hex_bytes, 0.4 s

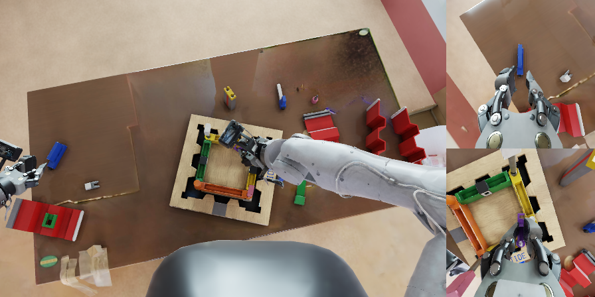R 57 924 268, -46 83 33, 54 -4 84, 9. L -536 928 220, 26 70 67, 93 0 -36, 19. Camera 1005, 0 96 28, 100 0 0

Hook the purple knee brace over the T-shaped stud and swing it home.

7F88488117407A7946FFF800800800800800800D7E
